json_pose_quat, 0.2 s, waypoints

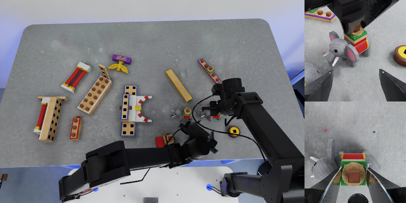R 304 -290 77, 27 0 -96, 0 -100 0, 30. L 231 -229 67, 68 -59 -43, -65 -76 1, 61. Camera 5 -8 847, 41 0 -91, -1 -100 0
{"right": {"position": [0.304, -0.290, 0.077], "rotation": [0.001, 0.991, 0.001, 0.137], "gripper": 0.030}, "left": {"position": [0.231, -0.229, 0.067], "rotation": [0.188, 0.794, -0.294, 0.498], "gripper": 0.061}}

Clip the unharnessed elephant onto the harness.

{"right": {"position": [0.304, -0.290, 0.079], "rotation": [0.000, 0.991, 0.001, 0.135], "gripper": 0.000}, "left": {"position": [0.232, -0.229, 0.067], "rotation": [0.189, 0.794, -0.294, 0.497]}}
